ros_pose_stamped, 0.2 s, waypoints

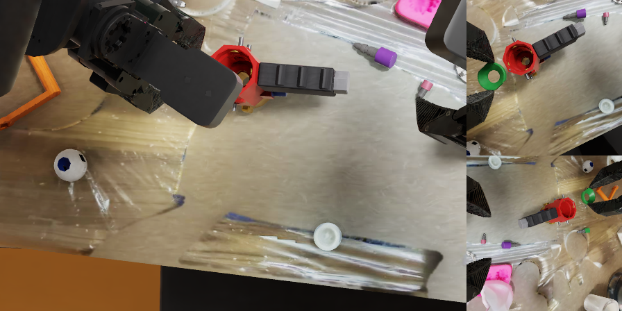R 283 -211 175, 24 52 -82, 91 -42 0, 55. L 298 46 145, -1 -1 -100, -84 55 1, 39. Camera 146 -210 901, 8 25 -96, 2 -97 -25
right_pose: {position: {x: 0.2828, y: -0.2107, z: 0.1746}, orientation: {x: -0.802, y: -0.515, z: -0.255, w: 0.162}}
right_gripper: {position: 0.0547}
left_pose: {position: {x: 0.2977, y: 0.0464, z: 0.1449}, orientation: {x: 0.476, y: -0.880, z: 0.001, w: 0.008}}
left_gripper: {position: 0.0389}

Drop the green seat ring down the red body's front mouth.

right_gripper: {position: 0.0549}
left_pose: {position: {x: 0.3029, y: 0.0279, z: 0.1442}, orientation: {x: 0.408, y: -0.913, z: 0.000, w: 0.003}}
left_gripper: {position: 0.0000}
